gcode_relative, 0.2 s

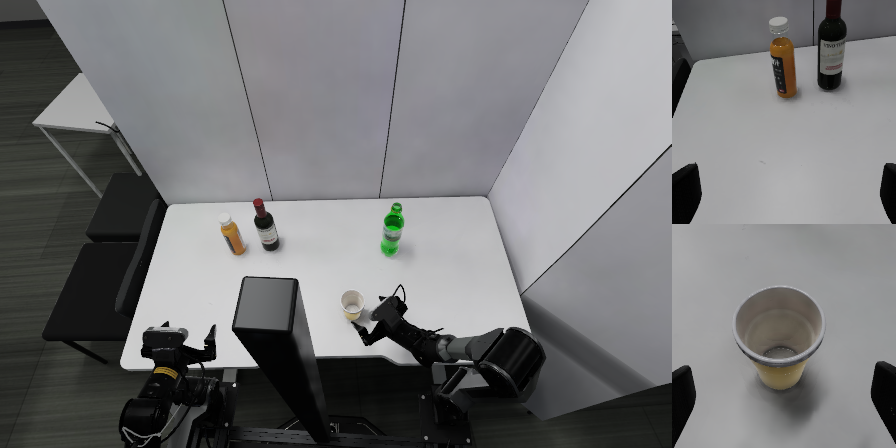R 211 -111 115, 61 56 -56, 68 -74 0, 100. L 113 312 273, 87 1 -49, -4 -99 -10, 100. Camera -171 -41 1096, 57 2 -82, 0 -100 -2

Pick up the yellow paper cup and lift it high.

T1 G91 G1 X11.8 Y11.0 Z-19.1
